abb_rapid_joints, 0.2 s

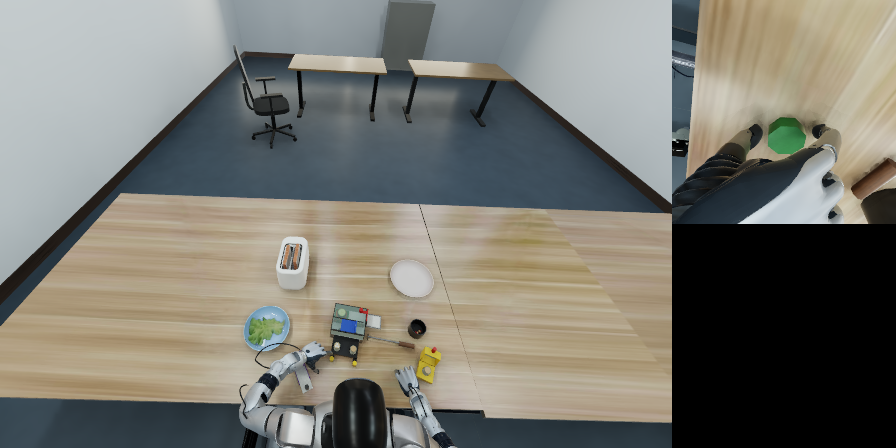R joints 31 -51 15 -21 -75 8 3, 182 -223 14, 13 -16 -98, 92 38 6, 45, tips 10 70 136, 11 130 135, -5 80 89, -20 82 88, -33 86 82. L joints -15 51 -39 9 30 -28 -10, 225 97 18, -29 -38 -88, 78 -63 1, 69, tips -11 59 136, -14 146 129, 7 81 87, 20 83 85, 34 87 79. Camera -50 65 1147, 68 1 -74, 6 -100 3
T_ROB_R: MoveAbsJ [31.1,-51.5,14.8,-20.7,-75.2,8.5,3.2], vmax, fine, tool0;
T_ROB_R: g_MoveTo 45.2;
T_ROB_R: Set_thumb [9.6,69.9,136.4];
T_ROB_R: Set_index [10.5,130.2,135.4];
T_ROB_R: Set_middle [-5.3,79.5,89.2];
T_ROB_R: Set_ring [-19.7,81.9,87.6];
T_ROB_R: Set_little [-33.4,85.6,81.9];
T_ROB_L: MoveAbsJ [-14.6,50.9,-38.9,9.3,30.0,-28.4,-9.7], vmax, fine, tool0;
T_ROB_L: g_MoveTo 69.1;
T_ROB_L: Set_thumb [-10.8,59.4,136.0];
T_ROB_L: Set_index [-14.4,146.0,129.2];
T_ROB_L: Set_middle [6.8,81.0,87.0];
T_ROB_L: Set_ring [20.2,82.7,84.8];
T_ROB_L: Set_little [34.1,87.2,78.7];

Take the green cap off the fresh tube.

T_ROB_R: MoveAbsJ [31.7,-52.0,14.2,-22.1,-74.7,8.6,4.0], vmax, fine, tool0;
T_ROB_R: g_MoveTo 48.6;
T_ROB_R: Set_thumb [9.3,70.7,136.3];
T_ROB_R: Set_ring [-19.7,81.9,87.7];
T_ROB_L: g_MoveTo 72.0;
T_ROB_L: Set_thumb [-10.5,60.2,135.9];
T_ROB_L: Set_index [-14.3,145.9,129.3];
